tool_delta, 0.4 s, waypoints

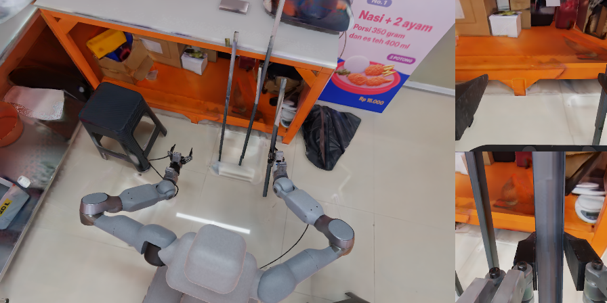R 324 1366 628, -3 41 91, 100 0 3, 24. L -191 1386 640, 22 21 95, 97 0 -22, 99. Camera 1787, 4 91 40, 100 -5 0

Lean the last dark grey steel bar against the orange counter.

R565524613477530507476 L500500500500500500501
